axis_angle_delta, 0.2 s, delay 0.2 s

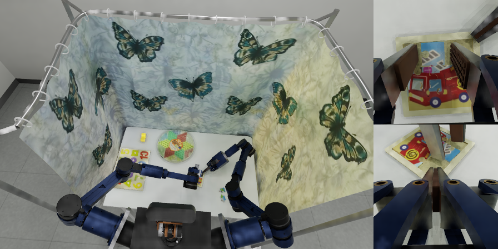R 409 -164 22, -38 67 -64, 87 49 0, 0. L 394 -101 24, 34 -7 -94, -22 -97 0, 38. Camera -146 -44 1390, 57 2 -82, 6 -100 2

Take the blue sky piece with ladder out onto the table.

right position: -0.1 -0.1 -0.2; rotation: -0.93 0.32 0.18 0.7
left position: 0.1 0.0 -0.2; rotation: 0.21 -0.17 0.96 0.1; gripper: 3.3
